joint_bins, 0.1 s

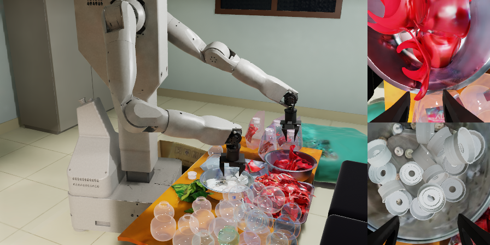R joints -15 -38 43 83 31 -19 67, 483 -210 122, -2 21 -98, 100 8 0, 66. L joints 56 -1 -33 -6 -59 -6 57, 765 133 169, 7 -9 -99, -98 16 -9, 37. Torso joints -515. Base. Camera 525 -1786 935, -15 93 -34, 99 16 0

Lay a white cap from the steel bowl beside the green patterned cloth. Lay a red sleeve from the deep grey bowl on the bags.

128 128 128 128 128 127 129 186 129 128 128 128 128 128 128 111 122 128 128 128
